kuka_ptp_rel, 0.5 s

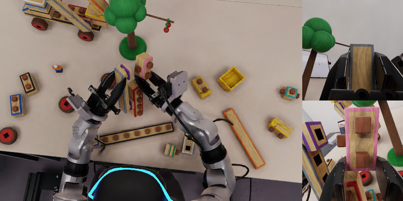R joints -38 -25 13 -15 72 41 -5, 350 15 167, 66 75 -5, 64 -60 -48, 31. L joints -13 14 -1 -22 -44 2 -23, 318 74 223, 72 -48 50, -66 -69 29, 31. Camera 75 -31 917, 27 2 -96, 9 -100 0

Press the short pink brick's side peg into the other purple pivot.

R: PTP_REL {A1 -0.01, A2 0.01, A3 0.36, A4 0.41, A5 -0.85, A6 -0.62, A7 1.32}
R: GRIP(0.0)
L: GRIP(0.0)
